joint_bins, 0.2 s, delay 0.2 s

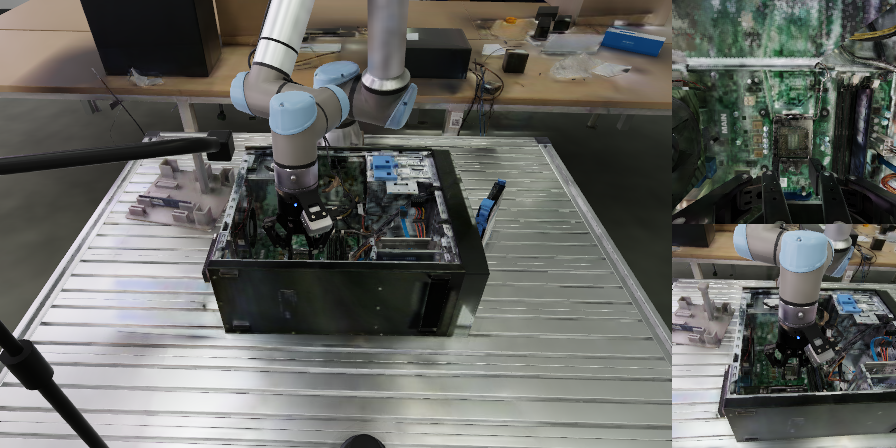R joints 66 -82 128 -145 -85 -24, 488 -54 55, 14 0 -99, -2 100 0, 35. Camera 1095 35 688, -75 -2 -67, -3 100 0

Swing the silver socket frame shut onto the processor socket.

128 128 128 127 128 128 87
